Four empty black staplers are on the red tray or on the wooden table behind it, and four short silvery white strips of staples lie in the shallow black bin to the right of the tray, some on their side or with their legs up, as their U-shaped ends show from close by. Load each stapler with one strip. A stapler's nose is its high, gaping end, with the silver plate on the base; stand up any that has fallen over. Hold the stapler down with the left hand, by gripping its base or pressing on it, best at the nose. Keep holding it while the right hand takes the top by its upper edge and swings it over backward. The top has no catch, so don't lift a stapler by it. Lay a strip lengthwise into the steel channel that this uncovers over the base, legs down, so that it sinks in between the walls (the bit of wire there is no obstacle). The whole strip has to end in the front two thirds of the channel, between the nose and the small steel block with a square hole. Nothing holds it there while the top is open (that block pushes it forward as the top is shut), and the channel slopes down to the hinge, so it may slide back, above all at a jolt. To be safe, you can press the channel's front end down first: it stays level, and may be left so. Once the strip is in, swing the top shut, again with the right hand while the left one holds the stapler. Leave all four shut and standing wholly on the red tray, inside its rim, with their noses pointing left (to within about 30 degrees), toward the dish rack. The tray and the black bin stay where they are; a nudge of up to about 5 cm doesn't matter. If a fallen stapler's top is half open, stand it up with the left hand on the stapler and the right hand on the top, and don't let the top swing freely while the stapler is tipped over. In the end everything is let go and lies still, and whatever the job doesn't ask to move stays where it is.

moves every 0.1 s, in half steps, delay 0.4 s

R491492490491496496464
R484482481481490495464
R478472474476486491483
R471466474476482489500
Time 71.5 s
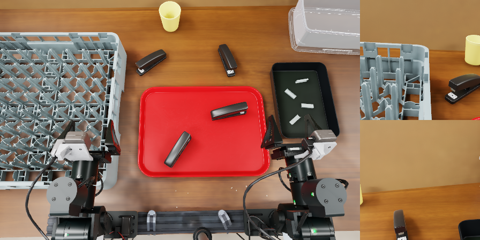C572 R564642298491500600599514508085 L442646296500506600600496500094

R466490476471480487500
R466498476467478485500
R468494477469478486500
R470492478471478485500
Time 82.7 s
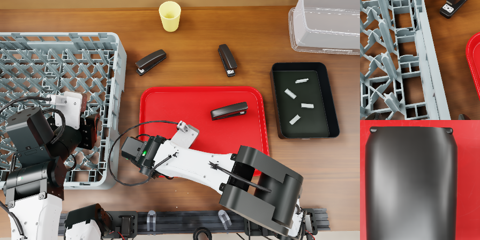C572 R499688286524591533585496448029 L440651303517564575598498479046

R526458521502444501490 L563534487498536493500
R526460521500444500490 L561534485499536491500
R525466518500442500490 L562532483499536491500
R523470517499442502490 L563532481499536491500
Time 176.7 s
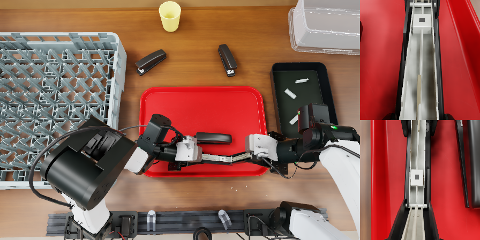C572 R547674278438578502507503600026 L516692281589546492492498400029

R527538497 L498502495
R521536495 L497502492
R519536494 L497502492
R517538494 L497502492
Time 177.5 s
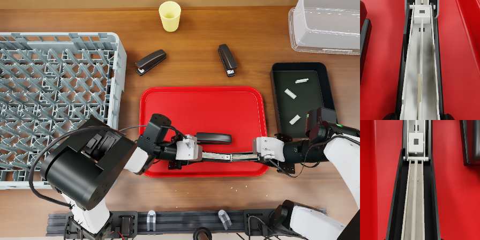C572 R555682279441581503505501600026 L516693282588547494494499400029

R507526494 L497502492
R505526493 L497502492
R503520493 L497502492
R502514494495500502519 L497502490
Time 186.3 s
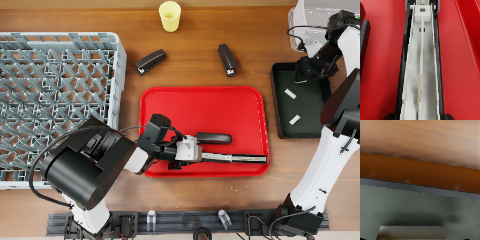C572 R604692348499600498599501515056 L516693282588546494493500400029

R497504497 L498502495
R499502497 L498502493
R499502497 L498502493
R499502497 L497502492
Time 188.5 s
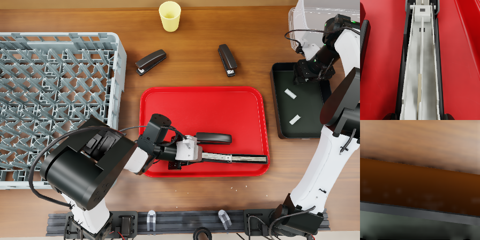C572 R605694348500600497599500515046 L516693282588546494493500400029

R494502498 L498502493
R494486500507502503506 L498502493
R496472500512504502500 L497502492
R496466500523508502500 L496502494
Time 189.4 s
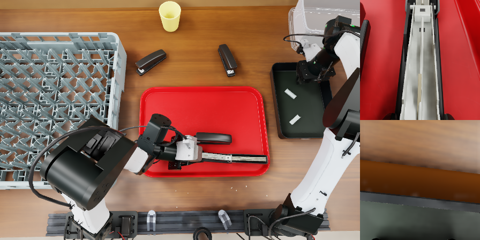C572 R604694348502600506599497513039 L516693282588546494493500400029

R509438505550520504500 L498502495
R509442505548520503500 L498502495
R509454504546518502500 L498502495
R509466504542518503500 L498502493
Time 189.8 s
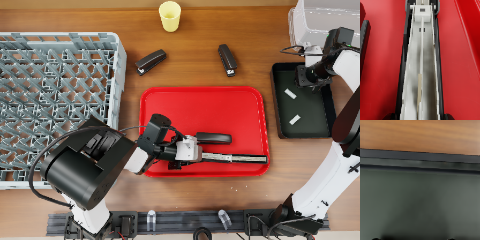C572 R602693348503595530600495505039 L516693282588546494493500400029

R510472502540518502500 L497502492
R513472505540518502500 L497502492
R515470506540518502500 L498502495
R515468506540516502500 L498502495
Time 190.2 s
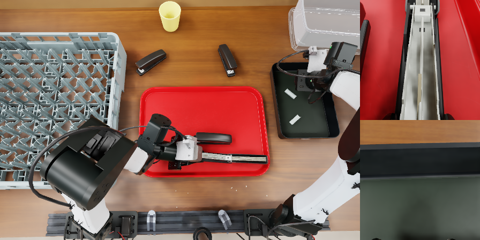C572 R602692348507585551600495495039 L516693282588546494493500400029

R516472504538516502500 L498502495
R514476503535516503500 L498502493
R516484504529514502500 L498502493
R515498501518512503500 L498502493
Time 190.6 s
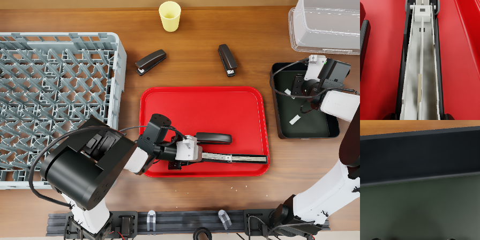C572 R602693349512573567599496487039 L516693282588546494493500400029

R513510501511510504500 L498502495
R515506501507508503500 L498502495
R516500504506506500500 L498502495
R514500503 L498502493
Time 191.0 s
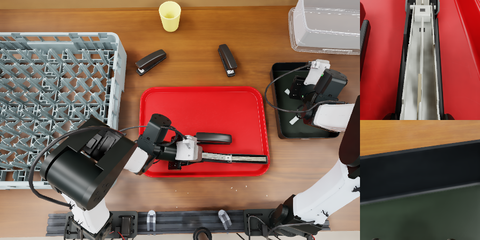C572 R602692349516560578598499481039 L516693282588546494493500400029

R515504501 L498502493
R513506499 L497502492
R513506499 L496502494
R512506496 L498502495
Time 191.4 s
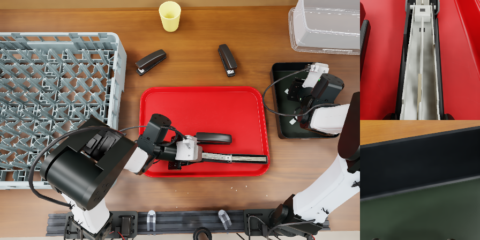C572 R602693349516558580598501480039 L516693282588546494493500400029

R512506496 L498502493
R512506496 L498502493
R512506496 L498502493
R512506496 L498502493
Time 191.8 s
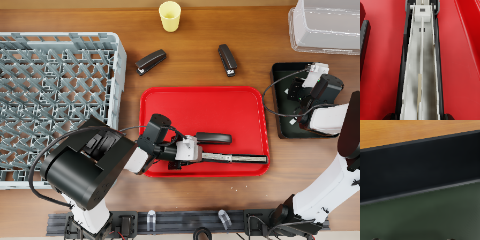C572 R602693350516557581598501480039 L516693282588546494493500400029

R511504498 L498502495
R510504497 L498502495
R510504497 L498502495
R507504498 L498502493
R507504498 L498502493
R504504500 L496502494
R504504500 L498502495
R503504499 L498502493
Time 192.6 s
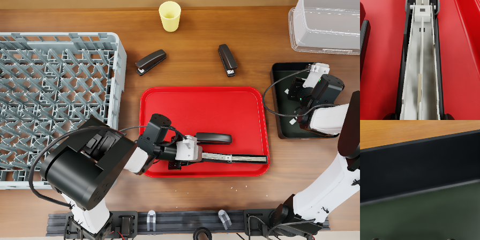C572 R603693350516557581598501479039 L516693282588546494493500400029

L498502493
L498502495
R500502500 L498502495
R499500502 L498502493
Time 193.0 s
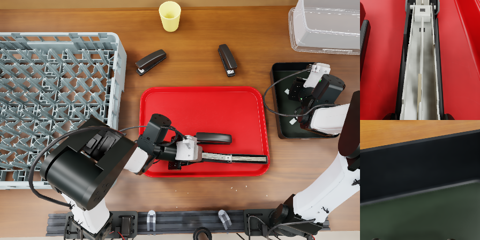C572 R603693350517557581598501479039 L516693282588546494493500400029

R499498502498500499514 L497502492
R499498502500500500513 L496502494
R500498500500500500507 L498502495
R498498499 L498502493
L498502493
L498502495
L498502495
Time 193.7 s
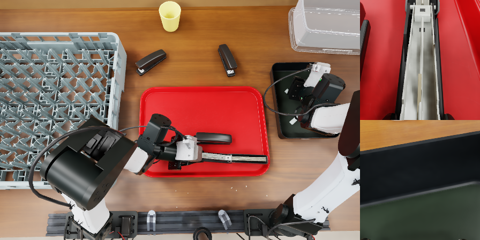C572 R604693350517557580598501479051 L516693282588546494493500400029

L498502493
R509468504503496497500 L498502493
R522440508504494495500 L498502493
R521434512502478490500 L496502494
R514430520504462484500 L496502494
R501426530507448481500 L498502493
R495422535508442478500 L498502493
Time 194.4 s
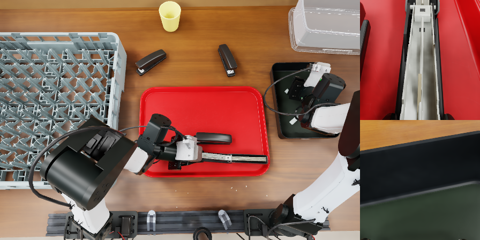C572 R605694349517560578598501478051 L516693282588546494493500400029

R492418538511436476500 L498502493
R491412540514434475500 L498502495
R494410543516432476481 L498502495
R496406545519432477481 L498502495
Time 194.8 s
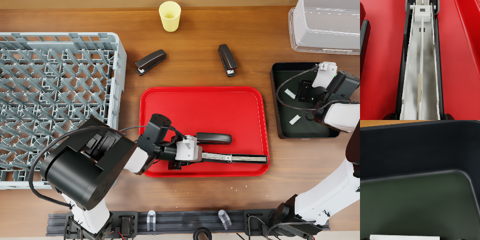C572 R608693347505569572600497496051 L516693282588546494493500400029

R501410548520432475491 L498502493
R499424542519432479500 L498502493
R498438540517432479500 L498502493
R501446537516432480500 L498502495
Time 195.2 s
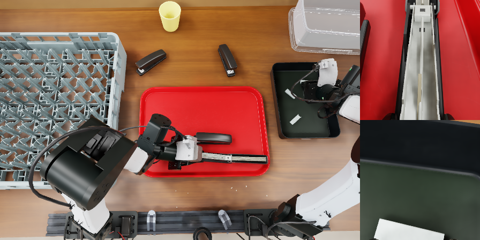C572 R609691346491574567598494520033 L516693282588546494493500400029

R503448537518432481500 L496502494
R505452538520432480500 L498502495
R506456536520432480500 L498502493
R504462536520432482500 L498502493
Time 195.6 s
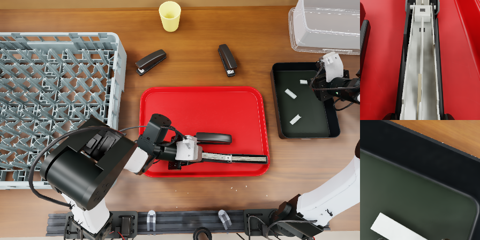C572 R610688346475580555586493550033 L516693282588546494493500400029

R505466538520434480500 L498502493
R507470539520436480500 L497502492
R508476535520438482500 L496502494
R509482533519438479500 L498502495
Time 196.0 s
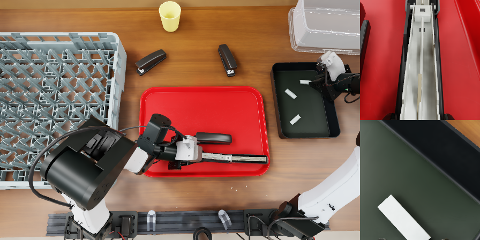C572 R611689346463583541567494574033 L516693282588546494493500400029

R506484528518448481500 L498502493
R502484522515458484500 L498502493
R498486516511468487500 L498502495
R498486512511472489500 L498502495
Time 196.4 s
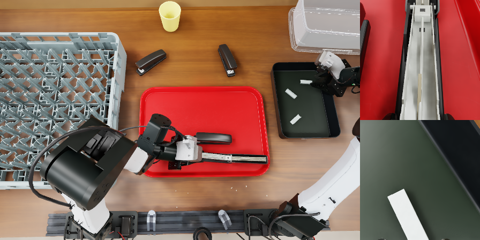C572 R612689346456585528544493589033 L516693282588546494493500400029

R498488510508474490500 L498502493
R497488514510478491500 L498502493
R499486521512484492500 L498502493
R497484525513488494500 L496502494
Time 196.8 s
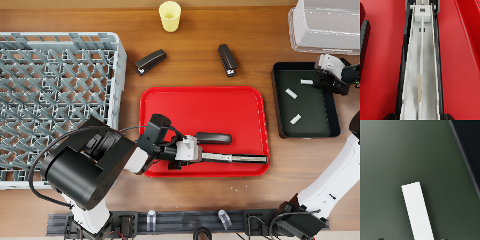C572 R612690344455587521531493595033 L516693282588546494493500400029

R497484525512492496500 L496502494
R496484526512494496500 L498502493
R496484526512494496500 L498502493
R495484524510496495500 L498502493
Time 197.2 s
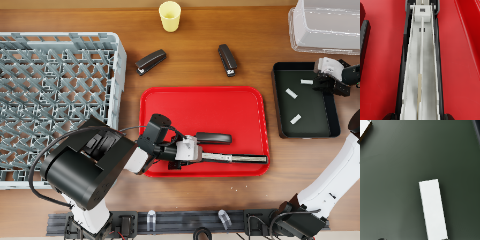C572 R612690343455588518525493597033 L516693282588546494493500400029

R493484519509496499500 L498502493
R494486515506498500500 L498502493
R498488512 L498502495
R498492506 L498502495
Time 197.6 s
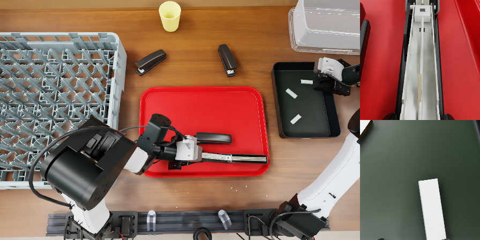C572 R612690344456588518524492597033 L516693282588546494493500400029

R495496502 L496502494
R495496502 L498502495
R496496500 L498502493
R496496500 L498502493
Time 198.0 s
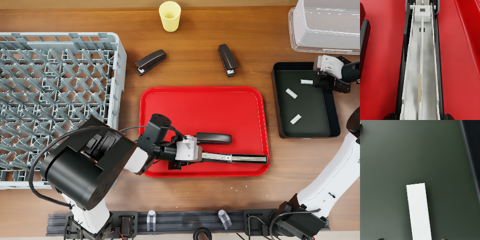C572 R612689345457588519522490597033 L516693282588546494493500400029

L498502493
L498502493
L496502494
R496466471505504498500 L498502495
